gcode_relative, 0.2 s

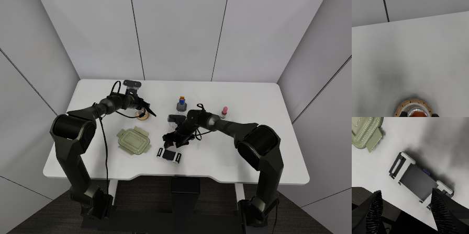R 240 24 90, -10 44 -89, 31 -84 -45, 49. L 450 192 113, 59 -15 -80, -24 -97 1, 20. Camera -162 -14 910, 56 3 -83, 5 -100 0

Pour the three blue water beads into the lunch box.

T1 G91 G1 X3.6 Y1.4 Z6.9 A1.6 B4.5 C-6.6 S48.1
T2 G91 G1 X0.0 Y0.0 Z0.0 A0.0 B0.0 C0.0 S7.9
